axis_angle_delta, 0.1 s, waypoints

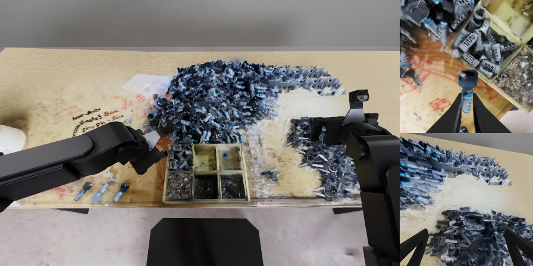R 511 -352 140, 82 -12 -56, -2 -98 18, 99. L 412 156 83, 18 -21 -96, -79 -62 -1, 14. Base. Camera 217 23 567, 50 1 -87, 1 -100 0

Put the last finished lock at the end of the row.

right position: 0.1 0.0 0.0; rotation: -0.28 -0.21 0.94 0.1
left position: -5.9 3.5 -2.1; rotation: -0.05 -0.02 1.00 15.1; gripper: 0.0
